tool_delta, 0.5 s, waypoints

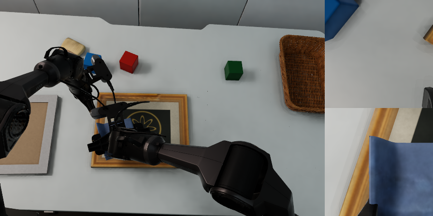R -81 778 260, -14 92 36, 95 2 32, 88. L -199 802 408, -3 99 13, 51 12 -85, 0. Camera 852, 5 91 42, 100 -6 0

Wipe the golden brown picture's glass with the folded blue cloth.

R501448507496499502458 L559513499493498500500
